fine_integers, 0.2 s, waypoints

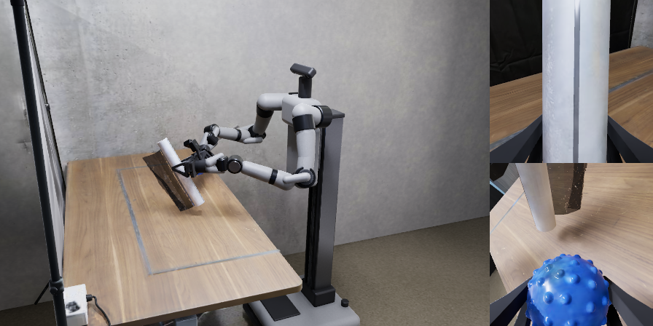R 510 -94 125, 46 78 -43, 57 -63 -52, 55. L 643 52 206, 81 -57 -11, -57 -82 0, 45. Base. Camera 1031 1794 865, -35 -87 -34, -93 37 0
51045,-9351,12481,-21007,-4468,-9137,5460,64320,5245,20571,19802,-6282,17822,4516,0,0,0

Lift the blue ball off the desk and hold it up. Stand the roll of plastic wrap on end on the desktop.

50187,-11030,12650,-20129,-3488,-9134,4637,64078,2468,22321,15456,-4815,21233,0,-1,0,1
